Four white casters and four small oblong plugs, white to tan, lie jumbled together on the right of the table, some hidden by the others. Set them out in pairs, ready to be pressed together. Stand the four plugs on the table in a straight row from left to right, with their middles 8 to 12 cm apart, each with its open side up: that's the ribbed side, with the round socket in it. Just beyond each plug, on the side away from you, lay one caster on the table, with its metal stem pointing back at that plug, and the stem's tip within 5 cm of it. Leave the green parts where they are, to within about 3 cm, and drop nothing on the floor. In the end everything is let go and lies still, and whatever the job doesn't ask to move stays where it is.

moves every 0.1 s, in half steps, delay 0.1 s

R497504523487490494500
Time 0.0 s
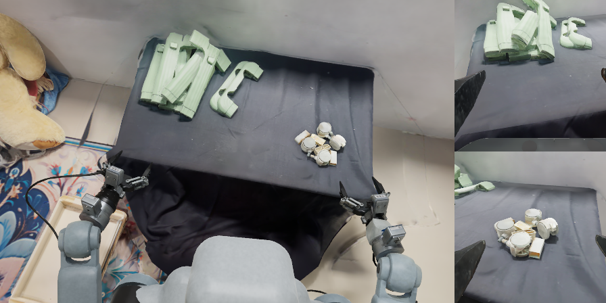C565 R599756349487527595599497514102e597762196 L432752367536522590593502463102e407769215

R494506545476480487500
R495500559474478483500e663416580
R497506559472478485500e671360577
R499514557470478484500
R503518556470478484500
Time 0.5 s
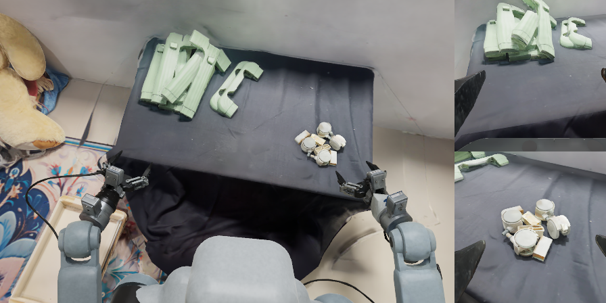C565 R596757362474551582593492535102e625740214 L432752367536522590593502463102e407769215

R503514558472478483500
R505512558472478483500
R507510558470480484500e539296628
R509510557469480482500e505288636
R508512560471478481500
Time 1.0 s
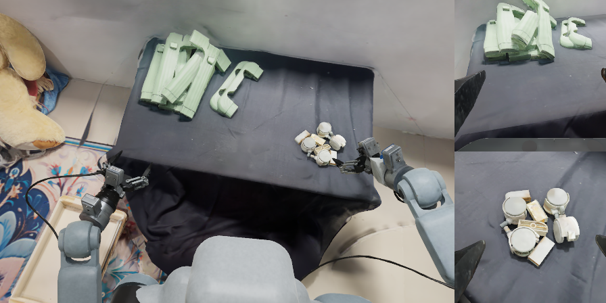C565 R593758376467573560582492556102e640698242 L432752367536522590593502463102e407769215

R513514557471480481500
R513510537483490490500
R509504537487492492500e452426581
R502508534483488490500e439422592
R507502539482486486500
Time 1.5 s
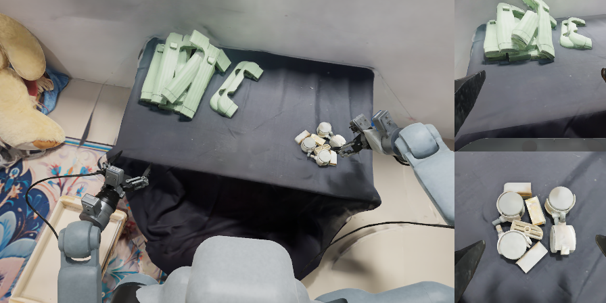C565 R593760386468586540572495569102e631670269 L432752367536522590593502463102e407769215

R513504523489494493500
R510504519493496495500
R502502518491494495500e461474545
R499502522491494495500e454472550
R507502519493496495500
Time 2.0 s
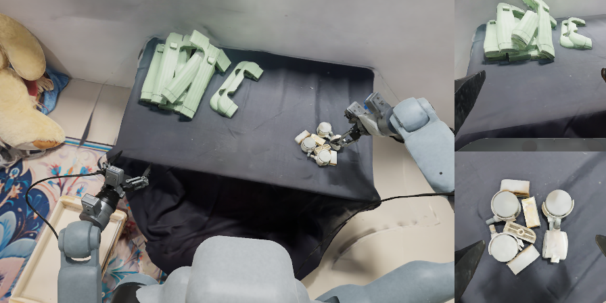C565 R593761392470591530567498574102e621662284 L432752367536522590593502463102e407769215

R508504515494496497500
R504502516494494497500
R504502518493494495500e463488541
R502500512496496497500e467486528
R507500505
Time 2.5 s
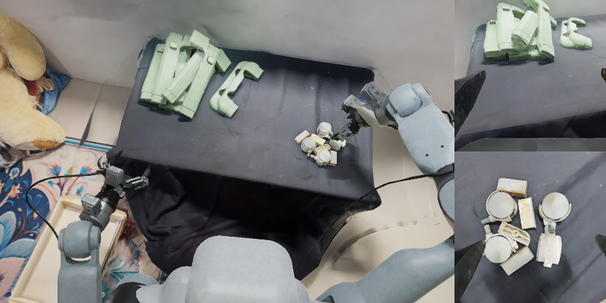C565 R593761395472593523564500577102e614660292 L432752367536522590593502463102e407769215

R506502499
hold
hold
hold
R485514492509502511490
R472528483521504522490
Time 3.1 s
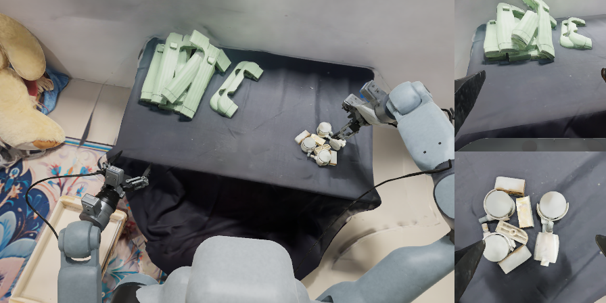C565 R593762396470592526564499577099e615661290 L432752367536522590593502463102e407769215

R464540470521504525483
R456538469521502525488
R469520482512500517493
R473518481510502515488
R474516489516502516490
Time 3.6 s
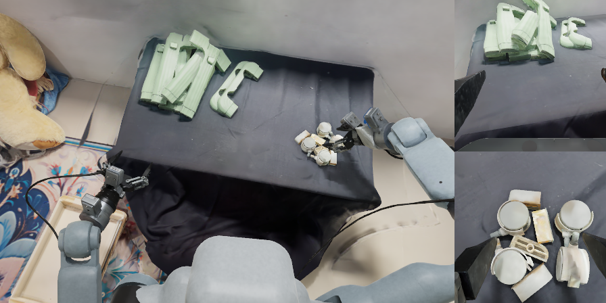C565 R587769391456580542567498574080e627668280 L432752367536522590593502463102e407769215

R475526479514502516492
R484518486505500509500
R487514490505500507490
R489510493507502507490
R489514489507502507493
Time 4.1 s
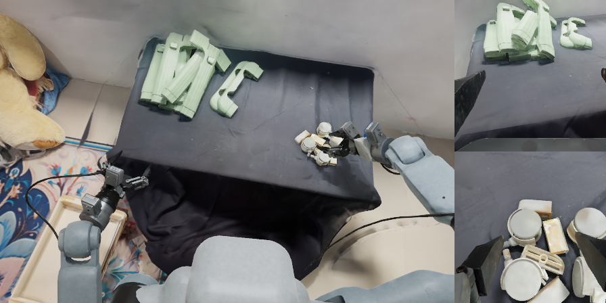C565 R583773388449571549568498573065e631674274 L432752367536522590593502463102e407769215

R489512491507500507500
R489512491505500507500
R491512491505502507500
R489508493507502505500
R493506495
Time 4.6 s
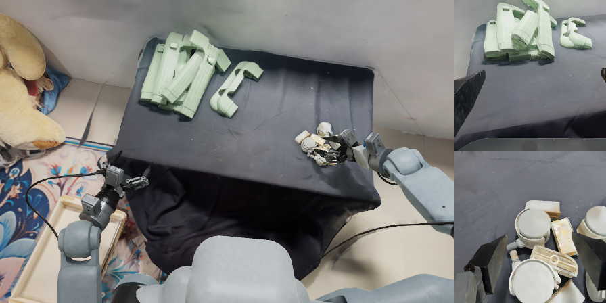C565 R581776386446565554569498572063e634678272 L432752367536522590593502463102e407769215

R496502497
hold
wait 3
R486516514498496502500
R469534528496492502500
R468540532496494501500
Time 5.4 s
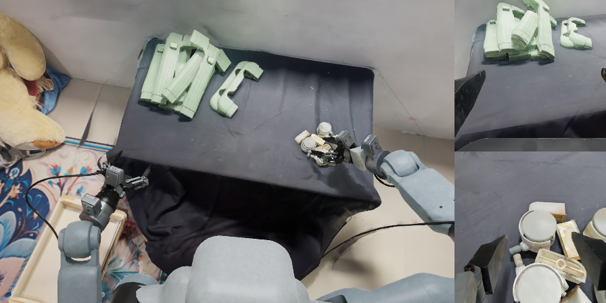C565 R577779388443564551567500574063e633679275 L432752367536522590593502463102e407769215

R474536530
R484522520
R491512511
R499504508500500500471
R501502504500500500471
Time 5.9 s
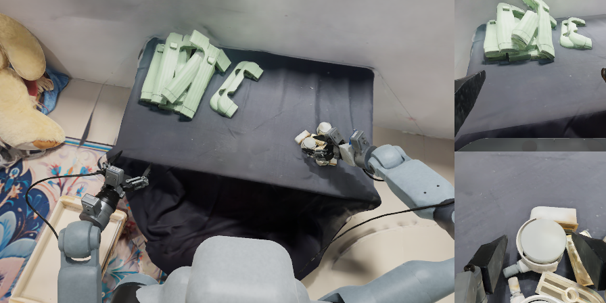C565 R573785392443565550566500575056e629680284 L432752367536522590593502463102e407769215

R500498502500500500479
R500498502500500500489
R500498502500500500489
R500498500500500500489
R500478500
R500458502
R498430502
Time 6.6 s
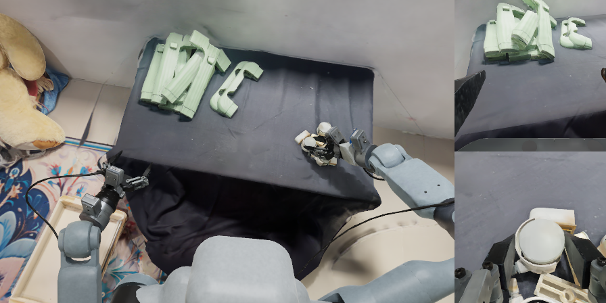C565 R573781393443565550566500575046e630679283 L432752367536522590593502463102e407769215

R498416498
R498442500
R498480500e506502487
R499504496e505510495
R498502496
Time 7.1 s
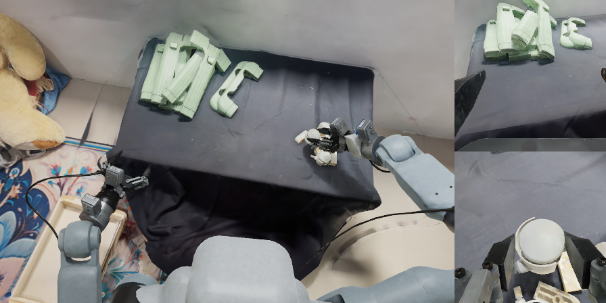C565 R573770393443565550567500575046e631676279 L432752367536522590593502463102e407769215

hold
hold
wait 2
R470502502500498500490
R440502506500496500490
R420502506498492500490
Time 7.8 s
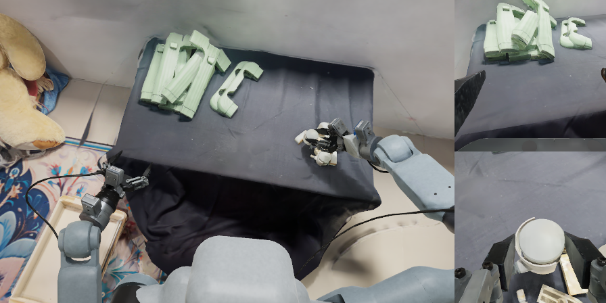C565 R568770393443565550566500575046e629676281 L432752367536522590593502463102e407769215

R422504506498492500490
R424506508
R424506508500494500490
R424504506500492500490
R424502508500494500490e480508535
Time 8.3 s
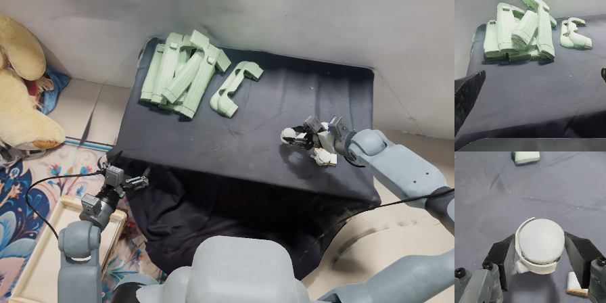C565 R549772395440566546561501579046e624674290 L432752367536522590593502463102e407769215

R424502508500494502490e480508535
R424504506500494502490
R426506507500494500490
R428506507
R438516506500496500490
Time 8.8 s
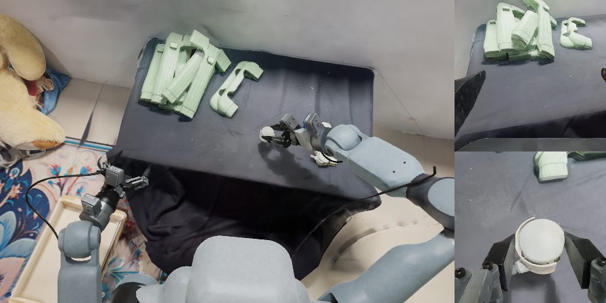C565 R531773397438565543557501582046e617675299 L432752367536522590593502463102e407769215

R452524506
R463526507498498500490
R479512507
R493514507
R501520506e503520506
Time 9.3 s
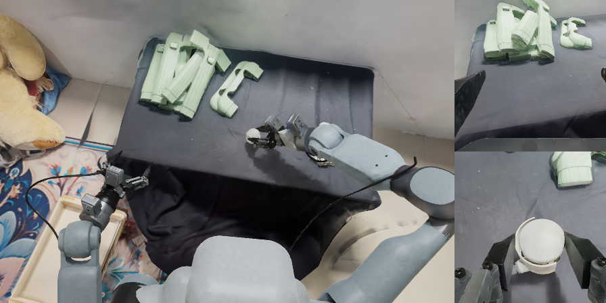C565 R523777397437566541556502583046e613677305 L432752367536522590593502463102e407769215

R500524502e503522508
R501518504
R501514506
R501512506
R501512504
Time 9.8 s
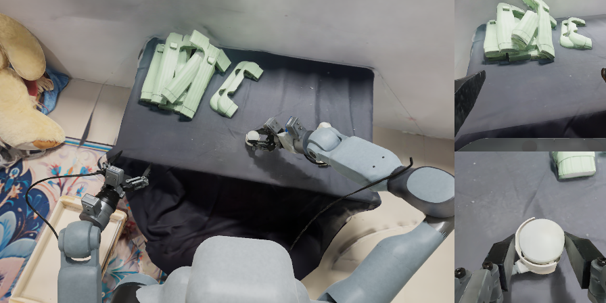C565 R523782397437566541556502583046e613680306 L432752367536522590593502463102e407769215

R501514504
R501512504
R502508504502500500514
R502502504502500500512
R502502504500500500510
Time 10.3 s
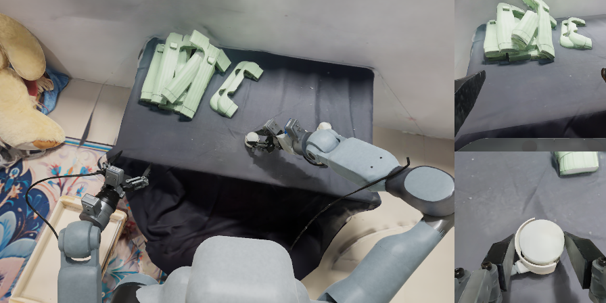C565 R522784397436565541555502583055e613682307 L432752367536522590593502463102e407769215

R502502504
hold
hold
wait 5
R507476495
R515450490
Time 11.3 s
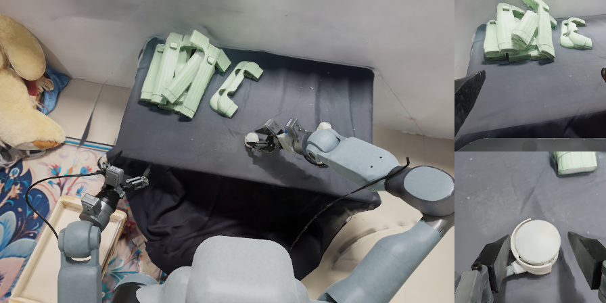C565 R523784397437566540555502583057e613680306 L432752367536522590593502463102e407769215

R531430490497502494500
R543430486490504487500
R557454485486506484500
R566480483484508482500
R562498484486508482500
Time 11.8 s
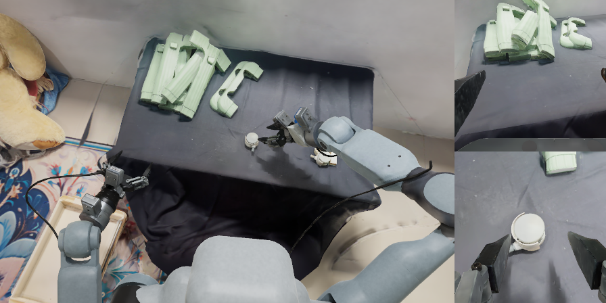C565 R535772393446576535559504581057e615670299 L432752367536522590593502463102e407769215

R563494488486508482507
R566496483483508480507
R561496488488506483505
R561496488486506484500
R571498485483508480500e464454503
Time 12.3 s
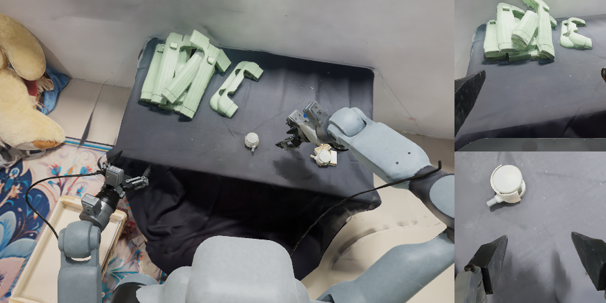C565 R551773389461588526565506576063e613663296 L432752367536522590593502463102e407769215

R561494492488506481500e456450506
R567494489485506480506
R573498485483508478506
R565496492488508481500
R563496490486508482500e443462515
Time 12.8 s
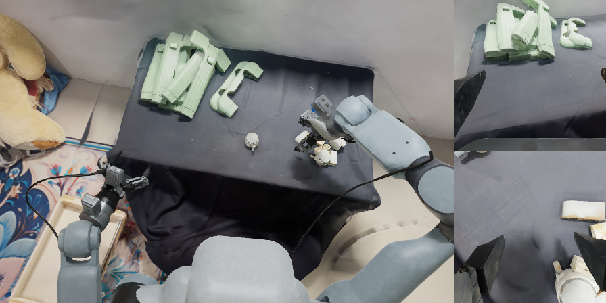C565 R566772385478596515570505571069e604655298 L432752367536522590593502463102e407769215

R565498486484508482500e430460521
R565494492488506481500
R544496496493504489500
R532498496495504491505e457482514
R531500494493504491505e446480517
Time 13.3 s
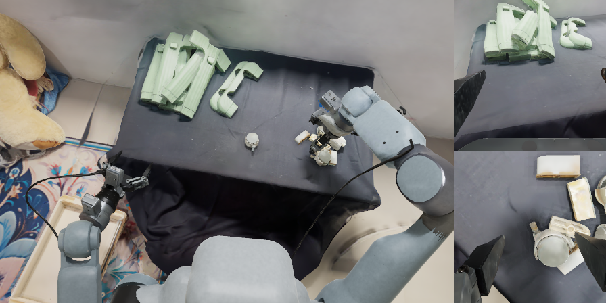C565 R578772382490599505574504567070e593649301 L432752367536522590593502463102e407769215

R535498493493504489500
R530496498495504493500
R522500495495502495500e459490511
R520500495497502494500e451490514
R522498497497500492500
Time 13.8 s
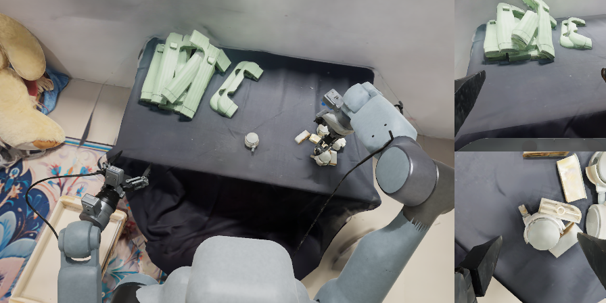C565 R584773380496600500576503565073e584647304 L432752367536522590593502463102e407769215

R520498497497502494500
R516498498498502496500
R512500496e475498509
R506500499e475498509
R506500499
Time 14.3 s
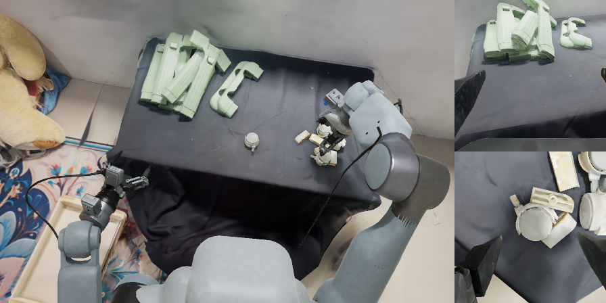C565 R587772380499600498576502564073e579646306 L432752367536522590593502463102e407769215

hold
hold
hold
R498526500
R498554500500500498500
R497566494
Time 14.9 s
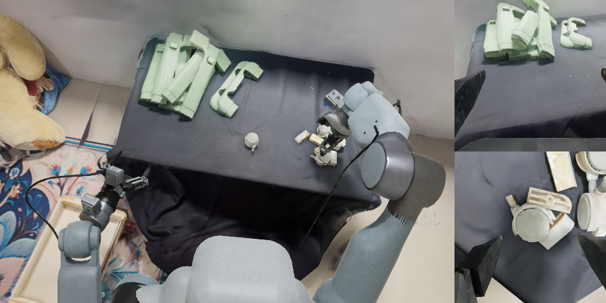C565 R587777381500600499577501564073e578648308 L432752367536522590593502463102e407769215

R495558495
R498536496
R498522498
R498508500500500500461
R498504500500500500461
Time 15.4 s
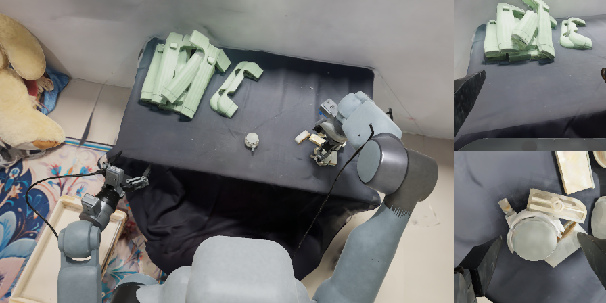C565 R587785380500600498577501564064e579652311 L432752367536522590593502463102e407769215

R498500502500500500471
R498500500500500500487
R498500500500500500487
R498500500500500500487
R500480500
R500460500
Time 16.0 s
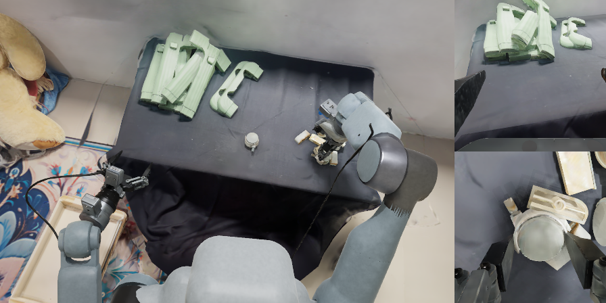C565 R586784379500600498577502564048e578651310 L432752367536522590593502463102e407769215

R500430502
R502414500
R502442502
R504480503
hold
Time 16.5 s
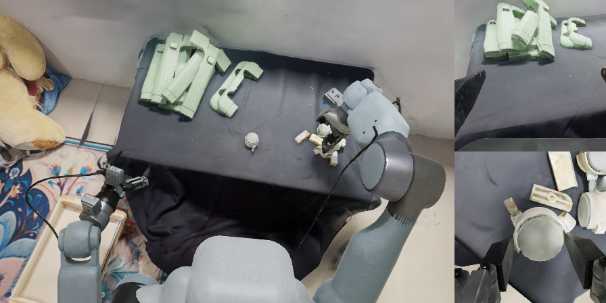C565 R586771380500600499577501564048e577645306 L432752367536522590593502463102e407769215

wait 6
R489500505500484500490
R475502509500468500490
R464502515502462502490
R466500514502460502490
R468500514500460502490e515510504
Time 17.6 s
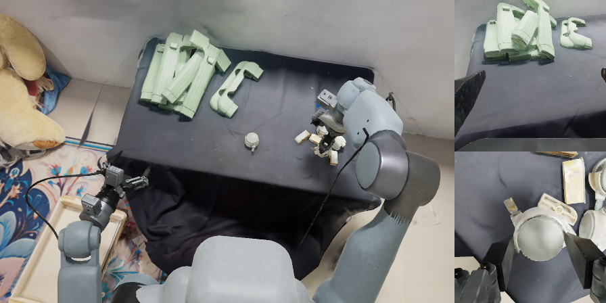C565 R582771381500600499558501582048e576646307 L432752367536522590593502463102e407769215

R466502514500462502490e525512503
R462502515501462504490
R462500515501462504490
R466500514502462502490e517514506
R466500514502460502490e527516505
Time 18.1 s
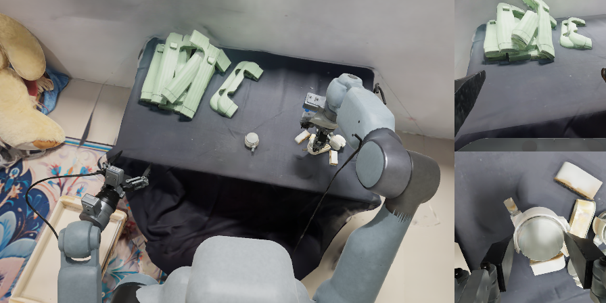C565 R575772385501600499526501596048e577649309 L432752367536522590593502463102e407769215

R459500513501460506490
R461502513501462504490
R468500514500462502490
R465500513500460502490e515520510
R466500514502462502490e521522509
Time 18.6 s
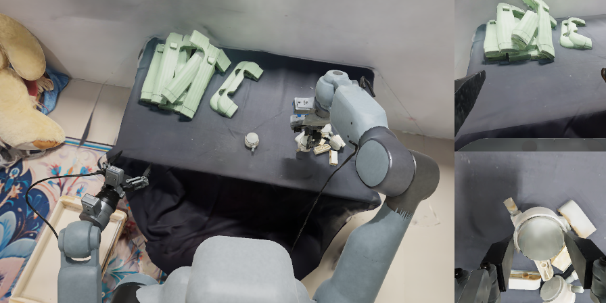C565 R568772387500600498490502600048e579652311 L432752367536522590593502463102e407769215

R460502515501462504490
R461500513500462502490
R466500514502462502490e505520511
R466500514500462502490e514524512
R461502513501462504490
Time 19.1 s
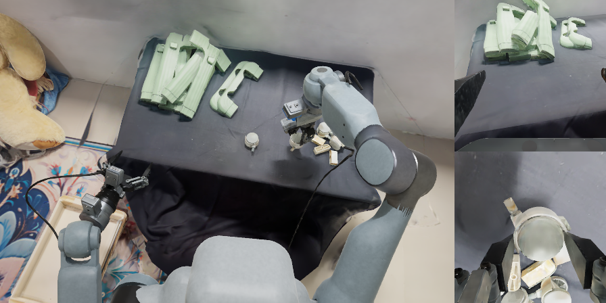C565 R560773390500600498457501590048e581656314 L432752367536522590593502463102e407769215

R464500515501462504490
R466500514501460504490
R466500514502460502490e504524514
R466500514502462502490e510528513
R461514511501464504490
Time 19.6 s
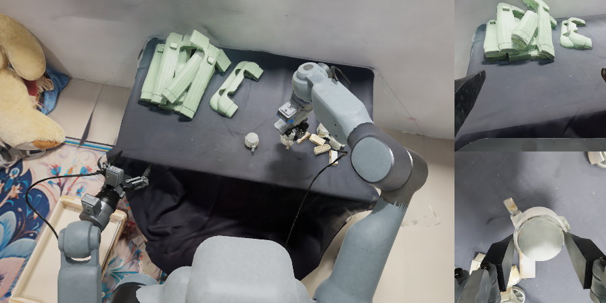C565 R552773393499600499428500570048e580662317 L432752367536522590593502463102e407769215

R467526512501466504490
R477520507500480502490
R488520504500494502490e521534509
R495522505e529538508
R492526499
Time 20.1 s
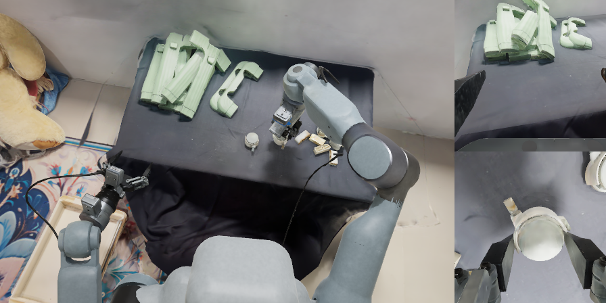C565 R549779395498600499419500558048e582668320 L432752367536522590593502463102e407769215

R492518499
R496514502
R496514501e515524504
R496514501e519526504
R494514499
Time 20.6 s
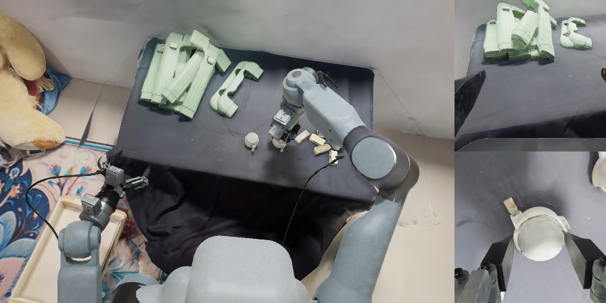C565 R548784395498600499418499558048e584672321 L432752367536522590593502463102e407769215

R494510501
R498504502500498500522
R496500502500498500522
R496500501500500500518
R498500500500500500505e508506499
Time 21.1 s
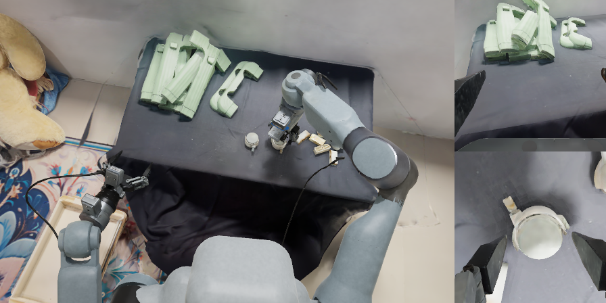C565 R548785395498600498418500557068e585675322 L432752367536522590593502463102e407769215

Re508506499
hold
hold
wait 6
R500478500
R500456500
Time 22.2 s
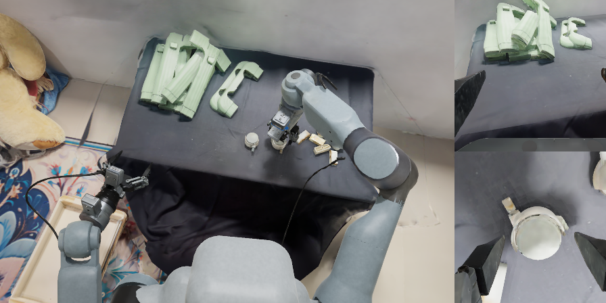C565 R548784394499600498418500557069e587674321 L432752367536522590593502463102e407769215

R508434501502504502500
R520428497502508502500
R545456490502520500489
R560488484502528498489
R550506481498520498492
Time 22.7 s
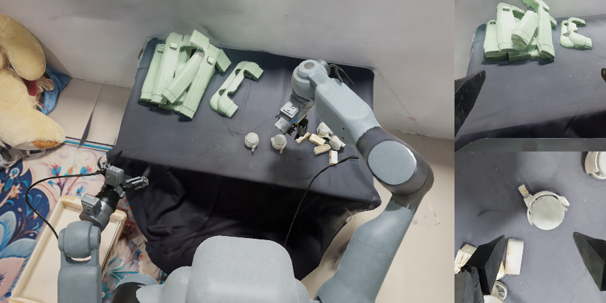C565 R557772393499600500427499568060e591669316 L432752367536522590593502463102e407769215

R546506484500518500489
R557506485502524500491
R551506485500520498493
R544506484500518498489e512486484
R545506486500520500491e514484482
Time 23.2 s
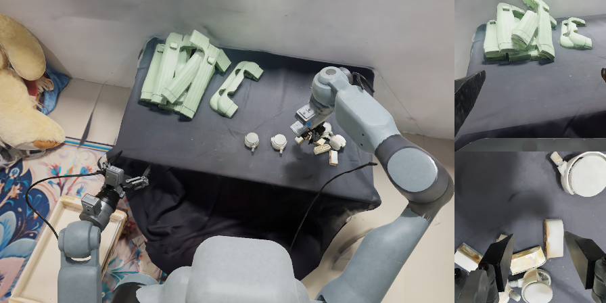C565 R568774390499600500440499580047e599668312 L432752367536522590593502463102e407769215

R555506487500522498494
R529504492500512500500
R517502494500508500491
R519502493500510500491
R523502493500510500493
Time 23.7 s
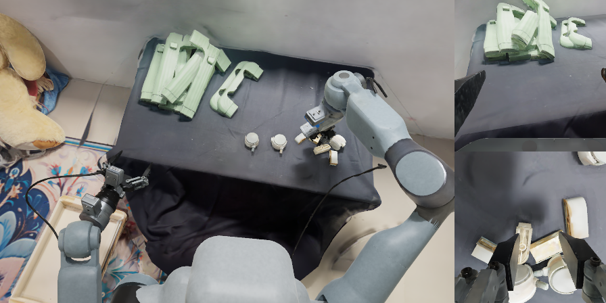C565 R577775388500600500451500587035e602666309 L432752367536522590593502463102e407769215

R519502493502508500500
R515502494502506500500
R513502494500506500500
R514502496500506500500e498492496
R514502496500506500500e498490496
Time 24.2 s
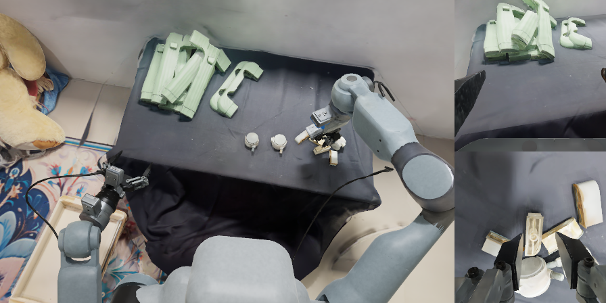C565 R581776387500600500457499590033e604666307 L432752367536522590593502463102e407769215

R514500498
R504500499
hold
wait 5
R496528499496508497500
R492554499489516491500
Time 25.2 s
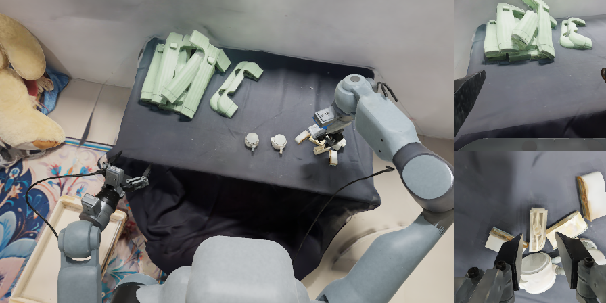C565 R583777387501600500460500592033e603666308 L432752367536522590593502463102e407769215

R496566499489512493500
R502556500496506497500
R506536501
R502522500
R504510501500502500477
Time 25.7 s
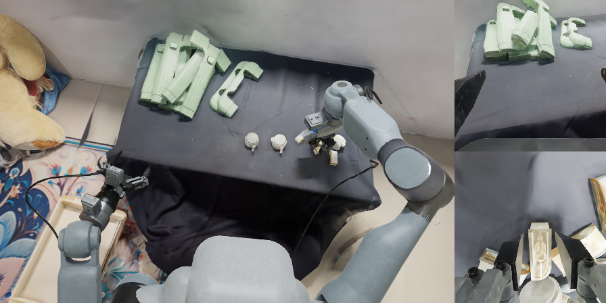C565 R582788387504600495465506594033e599671313 L432752367536522590593502463102e407769215

R504504499500502500477
R502502500500502498484
R502500500500500498491
R500500500500500500491
R502502500500500500491
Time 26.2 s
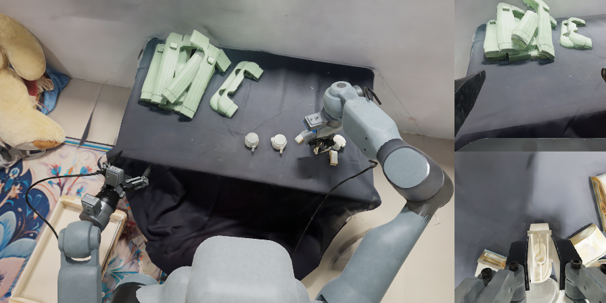C565 R582789387504600495466506594019e599670313 L432752367536522590593502463102e407769215

R502480500
R500458500
R500428502
R498412502
R497442504
R497478504
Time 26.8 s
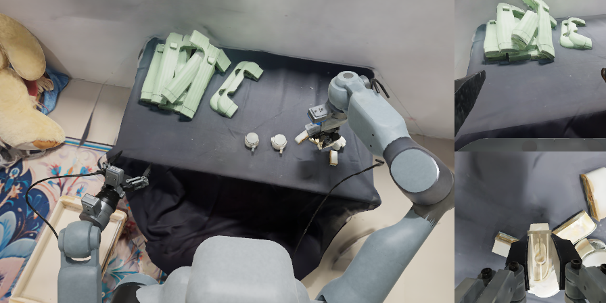C565 R582774387504600496466506594019e599666310 L432752367536522590593502463102e407769215

hold
hold
R470502490500508500490
R443504481500518500490
R425504477500520500490
R452502486500510500490
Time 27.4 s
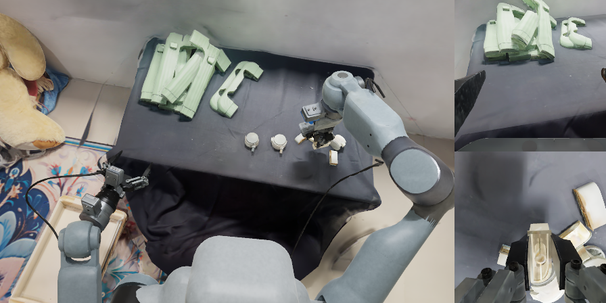C565 R574775384504600495477506597019e598663310 L432752367536522590593502463102e407769215

R452502486500510502490
R441502483502518502490
R425502477502520500490e474482503
R452500484500512500490e480486503
R456502485500510498490
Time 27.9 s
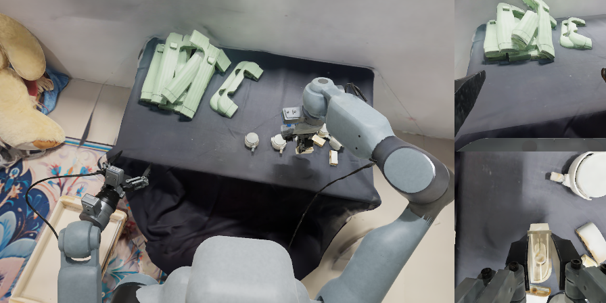C565 R560776380502600495489505599019e594661311 L432752367536522590593502463102e407769215

R446504485502518500490
R427504477502518500490
R437514480500518500490
R445522483500514500490
R458526485500510500490e467494512
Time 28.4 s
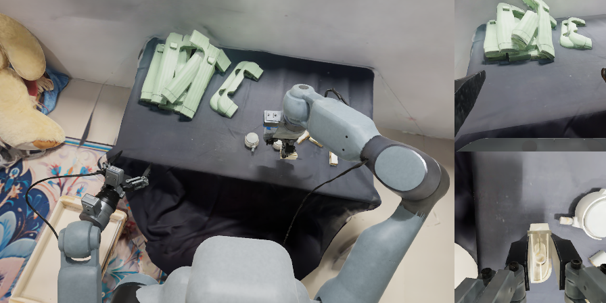C565 R547778376502600496506504600019e589660312 L432752367536522590593502463102e407769215

R472516489e467484506
R496516499
R504522503
R500526500
R498522500e481496507
